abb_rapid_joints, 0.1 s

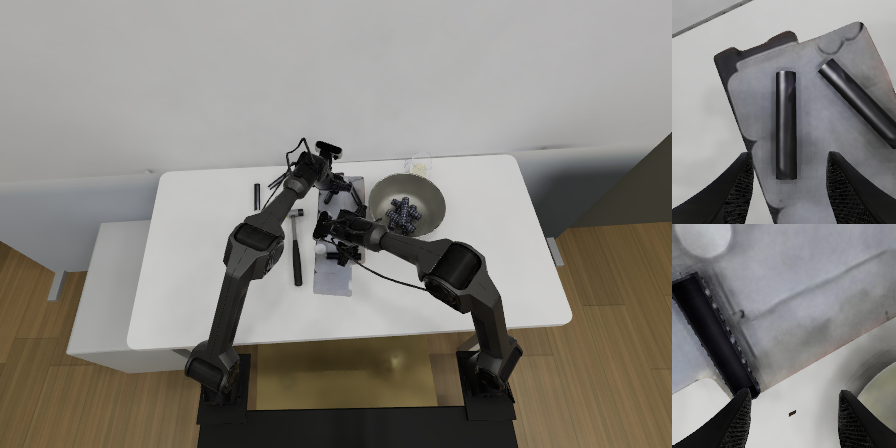R joints 51 121 -87 -24 57 -2, 341 -15 83, 35 -10 -93, 84 -40 36, 44. L joints -26 139 -120 1 51 -4, 522 48 81, 38 -17 -91, -41 -91 0, 44. Camera -131 38 1007, 49 -1 -87, -3 -100 -1
T_ROB_R: MoveAbsJ [50.7,120.5,-87.1,-23.9,57.3,-1.6], vmax, fine, tool0;
T_ROB_R: g_MoveTo 44.4;
T_ROB_L: MoveAbsJ [-25.9,138.7,-120.3,0.7,51.5,-4.1], vmax, fine, tool0;
T_ROB_L: g_MoveTo 44.1;

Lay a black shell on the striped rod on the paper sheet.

T_ROB_R: MoveAbsJ [43.8,113.5,-89.0,-20.2,61.5,10.9], vmax, fine, tool0;
T_ROB_R: g_MoveTo 46.0;
T_ROB_L: MoveAbsJ [-25.7,139.0,-120.8,0.7,51.5,-4.2], vmax, fine, tool0;
T_ROB_L: g_MoveTo 45.0;
